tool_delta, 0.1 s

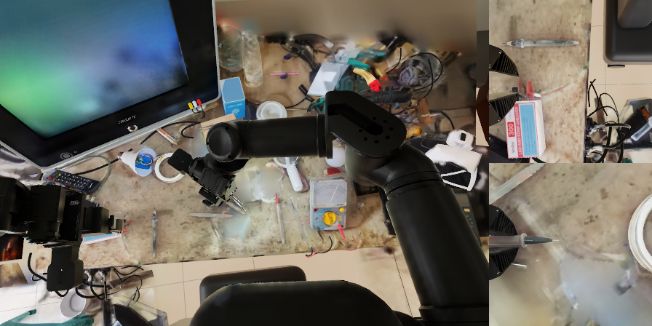R -70 762 162, 0 100 0, 55 0 84, 12. L -335 678 64, 1 100 0, -99 1 -10, 19. Camera 777, 0 94 33, 100 0 0

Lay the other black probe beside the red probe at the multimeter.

R500500480500500500488 L500500500500500500501
